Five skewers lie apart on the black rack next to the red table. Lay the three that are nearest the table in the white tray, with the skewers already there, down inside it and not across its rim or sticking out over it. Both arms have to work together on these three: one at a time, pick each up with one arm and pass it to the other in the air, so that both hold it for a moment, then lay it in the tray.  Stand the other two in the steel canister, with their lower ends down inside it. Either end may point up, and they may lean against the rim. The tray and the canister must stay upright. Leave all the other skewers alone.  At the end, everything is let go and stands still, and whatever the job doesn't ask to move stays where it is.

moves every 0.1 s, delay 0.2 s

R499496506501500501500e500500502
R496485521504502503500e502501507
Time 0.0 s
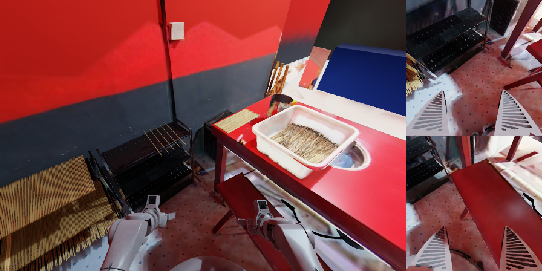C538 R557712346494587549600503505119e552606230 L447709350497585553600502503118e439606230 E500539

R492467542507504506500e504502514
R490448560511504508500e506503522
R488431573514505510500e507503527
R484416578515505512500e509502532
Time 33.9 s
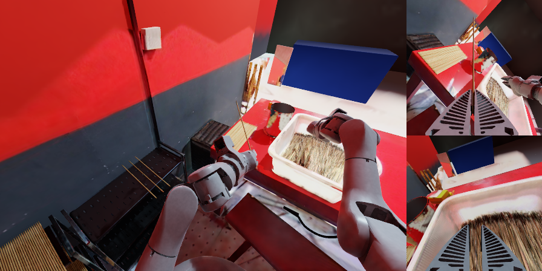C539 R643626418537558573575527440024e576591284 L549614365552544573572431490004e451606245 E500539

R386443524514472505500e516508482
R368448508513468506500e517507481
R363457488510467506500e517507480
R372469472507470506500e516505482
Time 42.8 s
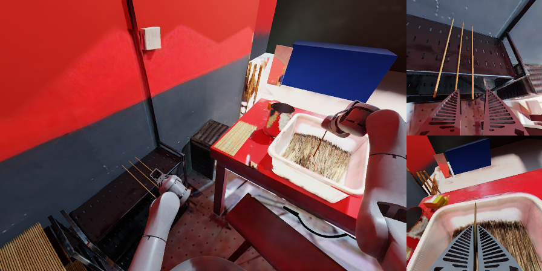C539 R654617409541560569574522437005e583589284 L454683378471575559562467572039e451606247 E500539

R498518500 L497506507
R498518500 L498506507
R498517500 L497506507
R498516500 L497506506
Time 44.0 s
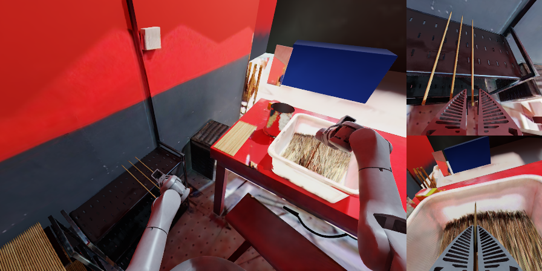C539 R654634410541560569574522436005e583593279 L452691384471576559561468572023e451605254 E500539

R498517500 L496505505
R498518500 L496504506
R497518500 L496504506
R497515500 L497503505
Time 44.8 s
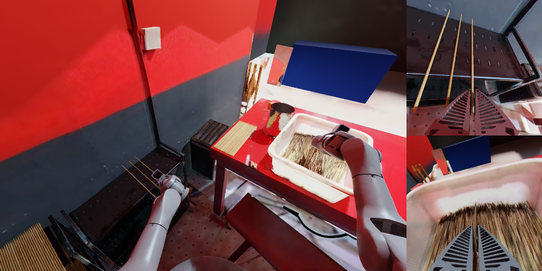C539 R654643410541560569574522437015e582594277 L451694387471575559561467572006e450605257 E500539

R498502500
R498502500 L502501500
R498501500
R499495500 L502496498
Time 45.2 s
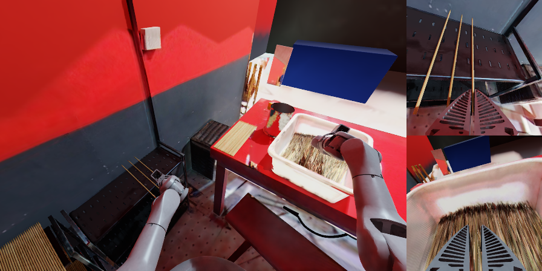C539 R654643410541560569574522437024e582594277 L450694387471575559561467572004e449605257 E500539

R499489500 L504491497
R499485500 L504490496
R500483501 L505491495
R500483501 L505491495
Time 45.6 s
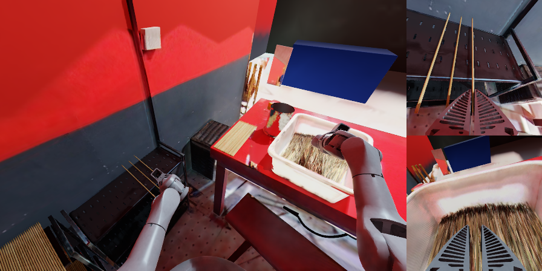C539 R654641409541560569574521437024e582594277 L451691386470575559561467572004e449605256 E500539

R500483501 L506490495
R501483501 L506490496
R501483501 L505491496
R501482501 L505491495
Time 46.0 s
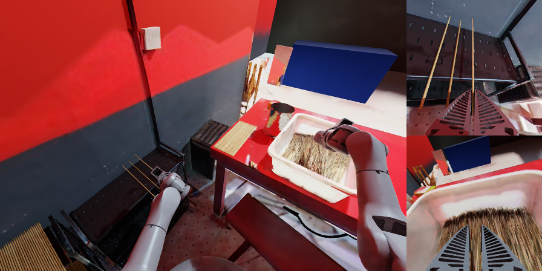C539 R653634409541560569574521437024e582593278 L453686385470575559561467572004e449605254 E500539

R500482501 L505491495
R501488501 L504495497
R501494501 L502499498
R501498501 L502501498
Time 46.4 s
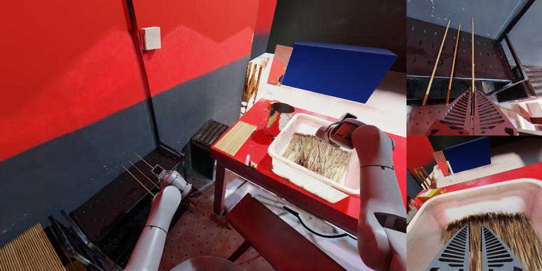C539 R653629409541560569574521437024e583592280 L454682384470575559561467572004e450606252 E500539

R500498501 L502501498
R500498501 L501501499
R501498501
hold
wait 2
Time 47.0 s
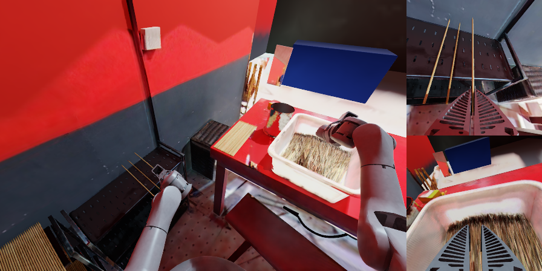C539 R654628410541560569574522437024e583592280 L454682384471575559561467572004e450606252 E500539

hold
L510494503502502499497e501500498
L538477512505509496497e501501496
L576453519509519493497e501501494
L607430516513526491497e501501491
L628414501515531489497e502501488
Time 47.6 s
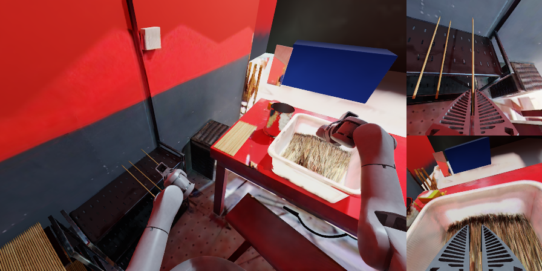C539 R654628410541560569574522437024e583592280 L466676386480573565566461564004e451606251 E500539

L636403480516534489497e502501487
L630400460516533489497e501501487
L612408447514530489497e501501488
L583426447511524492497e501501490
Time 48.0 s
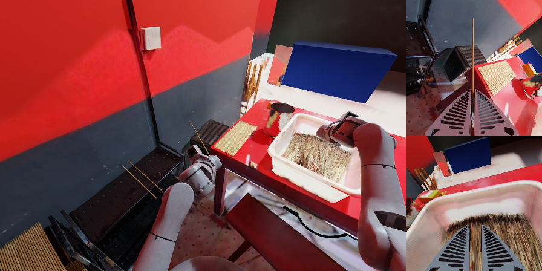C539 R654628410541560569574522437024e583592280 L526634380529555578577438514004e452606246 E500539

L549454463507515495497e501500494
L518482485503506498497e500500498
L503497497
hold
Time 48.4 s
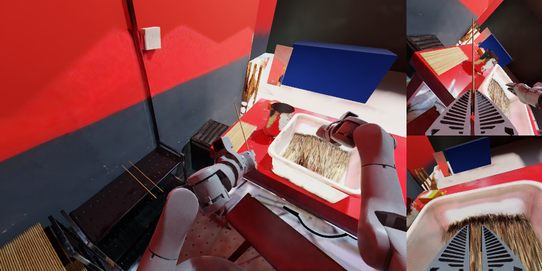C539 R654628410541560569574522437024e583592280 L548614366551544574572431490004e452606243 E500539

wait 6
R481490511503495501500e501501498
R430466535509483503500e502503495
R363442550516468507500e503505490
R404460529511478505500e503504492
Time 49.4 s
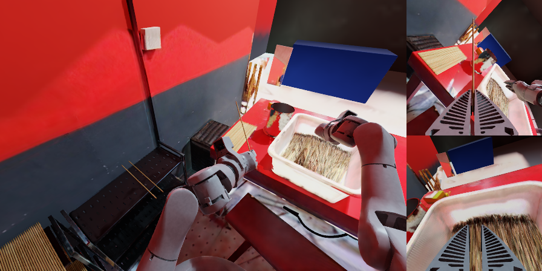C539 R646624414535558574578526443024e583592280 L549614365552543574572431490004e452606243 E500539

R382458512510474506500e504504490
R321445498513462510500e505506487
R379463492508474506500e503504491
R407474478505479505500e503503492
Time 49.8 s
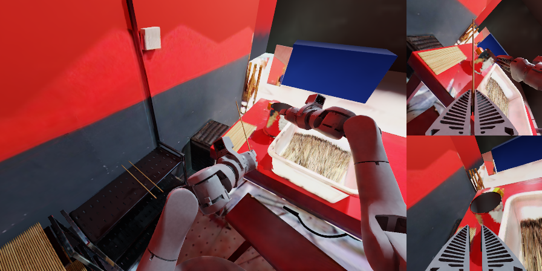C539 R580600426485541590589545495024e584594276 L549614365552543574572431490004e452606243 E500539

R412477475504480506500e503503493
R449489483502489503500e502502495
R491500496
R499502499
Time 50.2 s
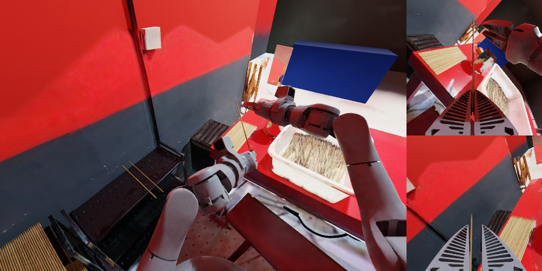C539 R550591420462534586585550517024e585595273 L549614365552543574572431490004e452606243 E500539

R499502499
R499502499
R499502500
R499502500
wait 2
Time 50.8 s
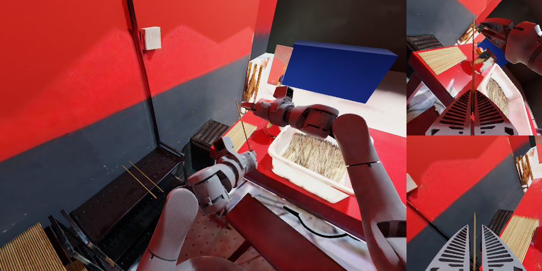C539 R550592420462534586585550517024e585595273 L549614365552543574572431490004e452606243 E500539

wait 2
R495509502e497503497
R484525505e491507493
R480529505e489508492
R489516502e494505495
R498503501
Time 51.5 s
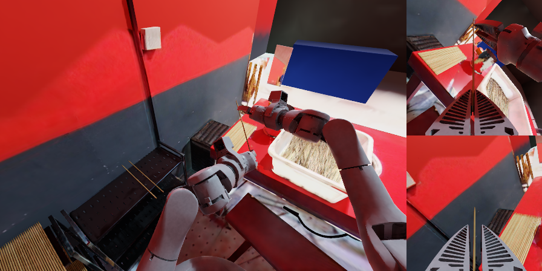C539 R546598421463535586585549517024e584596272 L549614365552543574572431490004e452606243 E500539

hold
hold
hold
R500500500500500501476
R500500500500500500476
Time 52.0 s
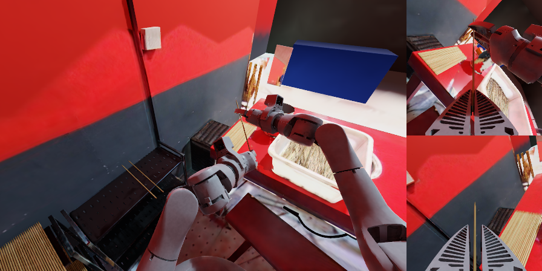C539 R544600421462534586585550517024e583597271 L549614365552543574572431490004e452606243 E500539

R501500500500500500493
hold
hold
hold
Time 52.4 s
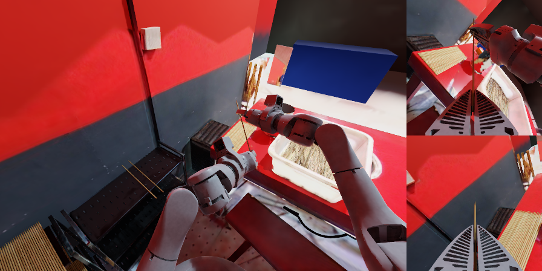C539 R544600421462534586585550517005e583597271 L549614365552543574572431490004e452606243 E500539

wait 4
L500500500500500500540
L500500500500500500540
L500500500500500500540
L500500500500500500519
L500500500500500500509
hold
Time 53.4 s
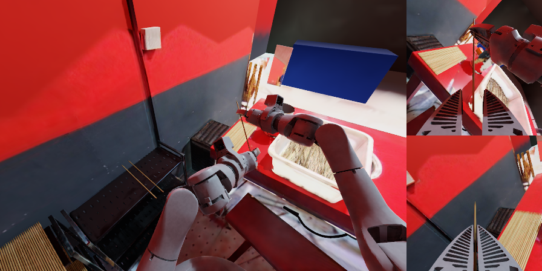C539 R544600421462534586585550517005e583597271 L549614365552543574572431490049e452606243 E500539

hold
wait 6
R527503507499505498496e501499502
R597512520496519492496e504495508
R678521519491534486496e507490515
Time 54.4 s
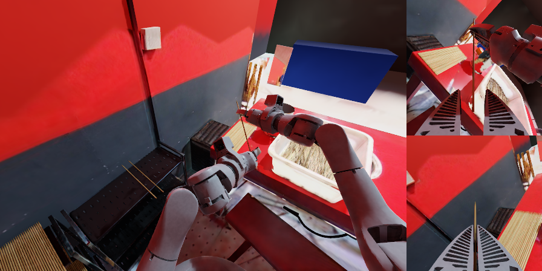C539 R548601422465535587586549515005e583596272 L549614365552543574572431490053e452606243 E500539

R621513507493523491496e505493511
R633517486490526492496e506491512
R686527458485537491496e509488515
R624518465490525495496e506492510
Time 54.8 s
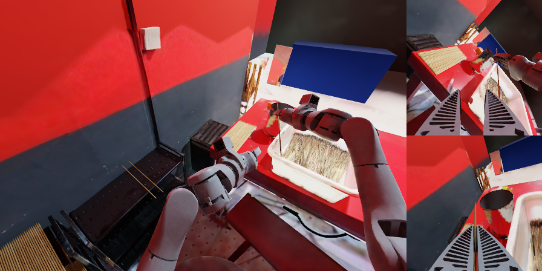C539 R602607425502546589591536479005e585594275 L549614365552543574572431490053e452606243 E500539

R583518460490518498496e504493508
R576516459491517498496e505494507
R541508477495510499496e502497504
R505501497
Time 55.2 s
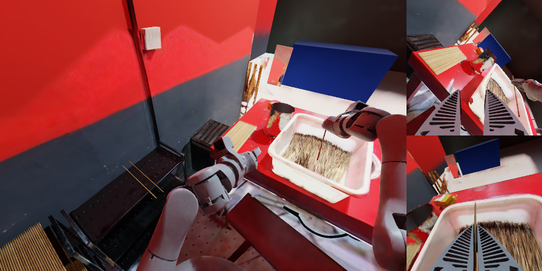C539 R659616404540559570576522438005e588590279 L549614365552543574572431489053e452606243 E500539

R498498502
R497499502
R497500501
R497500501
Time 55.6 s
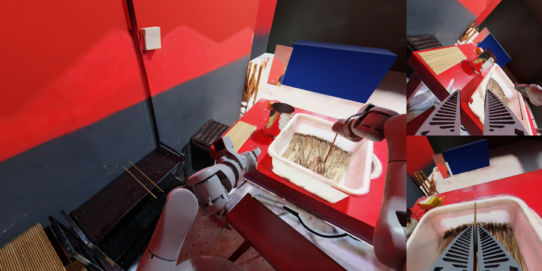C539 R661617403542560568574521436005e589590279 L549614365552543574572431489053e452606243 E500539

R498500501
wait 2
L492505501499499501500e499500496
L468518503499495503500e493501485
L435537503499491507500e484500469
L405555497498489512500e476497453
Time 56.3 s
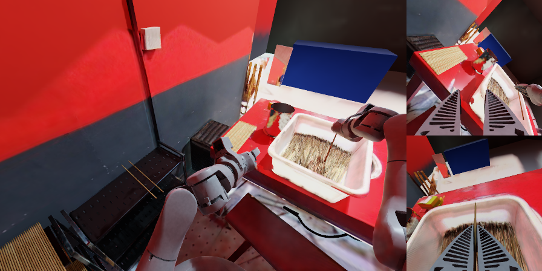C539 R661617403541560568574521437005e589590280 L544616366549544575573433492053e449606239 E500539

L381566484496488517500e470491442
L364569466495488522500e466483433
L353564449494490526500e463473427
L352552434493494529500e461462427
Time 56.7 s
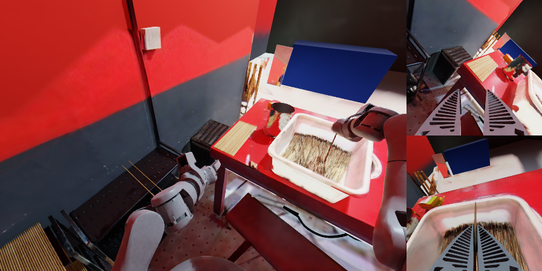C539 R661617403541560568574521437005e589590280 L503636365527553580585448505053e440604223 E500539

L359535425491498531500e462453431
L373518423490501532500e465447439
L391502428490504530500e469444449
L411491438490507527500e473444459
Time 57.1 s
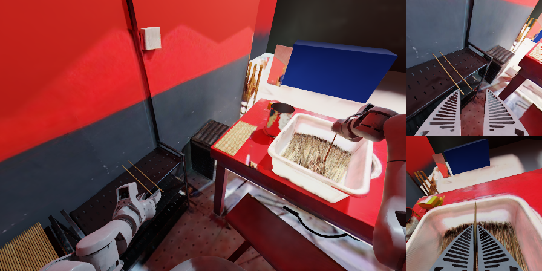C539 R661617403541560568574521437005e589590280 L435652338491564576599495516053e424586194 E500539

L433485450491507523500e478451471
L455486464492506516500e484462481
L475491479495504509500e490476490
L490497491498502504500e496490496
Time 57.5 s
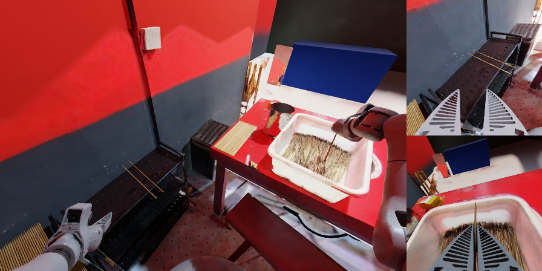C539 R661617403541560568574521437005e589590280 L404646319475567570596529506053e415569181 E500539

L498499497
L499498501
L499498502
L499498502
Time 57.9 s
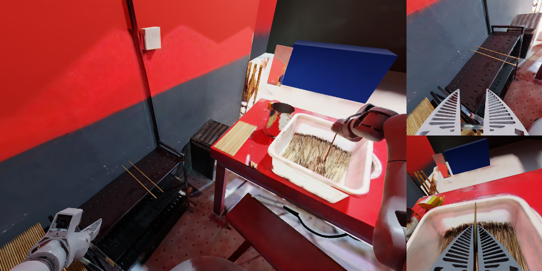C539 R661617403541560568574521437005e589590280 L402646316474567569595532504053e413564179 E500539

L499498502
L499499501
hold
hold
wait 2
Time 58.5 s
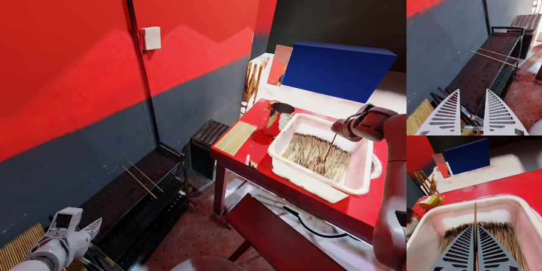C539 R661617403541560568574521437005e589590279 L402645317474567570595532504053e413564178 E500539

R500506500
R500512500
R501517499
R501518499
R501517499
R501517498
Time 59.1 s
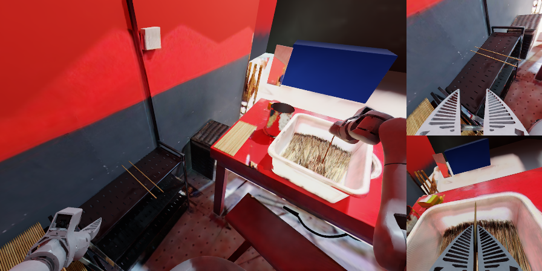C539 R660621404541560569575522437005e588591278 L402645317474567570595532504053e413564178 E500539

R501516498
R501517498
R502517498
R502517498
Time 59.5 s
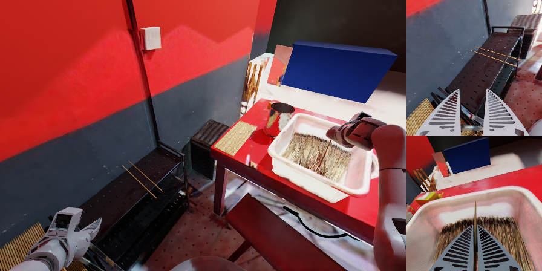C539 R660627404541560569575522437005e588592276 L402646317474567570595532504053e413564178 E500539

R502517498
R502517498
R501515498
R501515498
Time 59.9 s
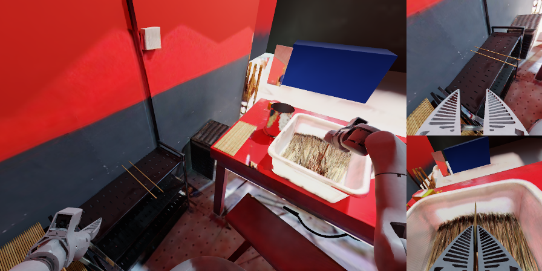C539 R660632404541560569574522437005e587593275 L402646317474567570595532504053e413564178 E500539

R502516499
R502517498
R502517498
R501517498
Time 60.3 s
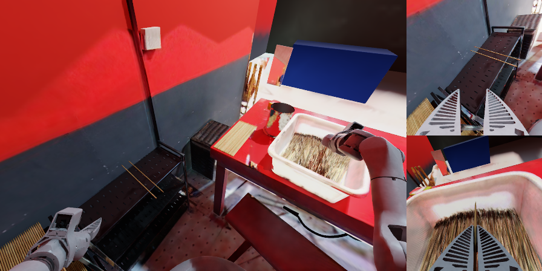C539 R660638404541560569574522437005e587594273 L402646317474567570595532504053e413564178 E500539

R501514498
R502508498500499499521
R502504499500499499521
R503502498499500499517
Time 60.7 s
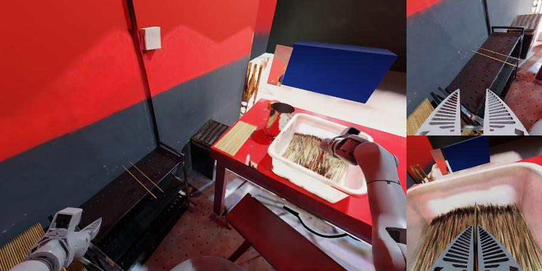C539 R660643404540560569575522437008e586595273 L402646317474567570595532504053e413564178 E500539

R502501498
R503501498
R502501499
hold
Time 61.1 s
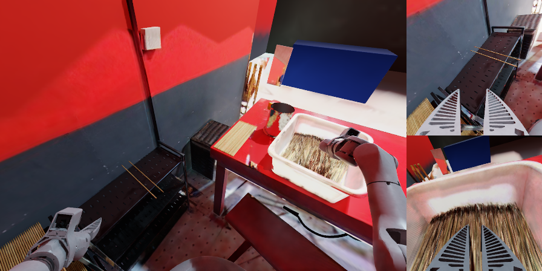C539 R660643404541560569575521437024e587595272 L402646317474567570595532504053e413564178 E500539

R501494500
R501488500
R501483500
R501483500
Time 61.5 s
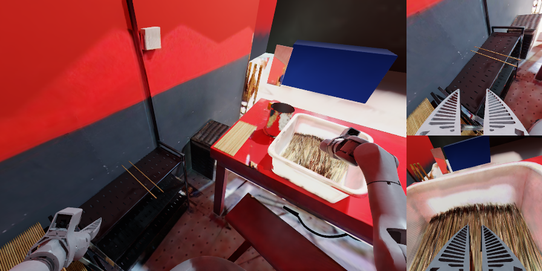C539 R660642404541560568575520437024e587594273 L402646317474567570595532504053e413564178 E500539

R501483500
R501489501
R501489501
R501487500
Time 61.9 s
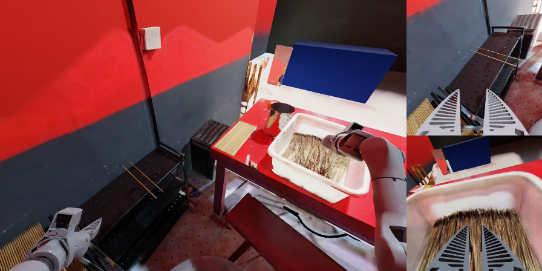C539 R660636404541560569575520437024e587594273 L402646317474567570595532504053e413564178 E500539

R501483500
R501483500
R501483501
R501489501
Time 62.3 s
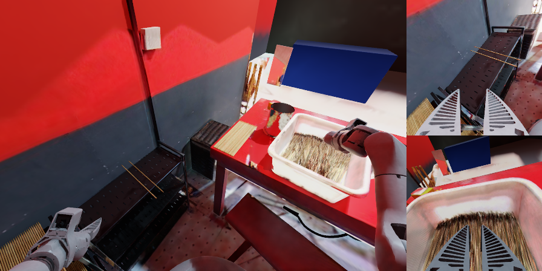C539 R660631403541560568575520437024e588593275 L402646317474567570595532504053e413564178 E500539

R501495500
R501498499
hold
hold
